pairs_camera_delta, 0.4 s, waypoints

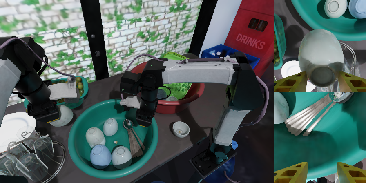R 34 116 609, -5 73 68, 29 -64 71, 35. L -275 61 477, -6 56 82, 40 77 -50, 38. Camera 651, 0 -74 -67

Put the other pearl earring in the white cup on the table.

R: position x=-112 y=+41 z=+10 rotation rx=+1.1 ry=+14.8 rz=+16.5 grip=+1 | L: position x=+0 y=+1 z=+3 rotation rx=-0.2 ry=+0.5 rz=-0.1 grip=-38
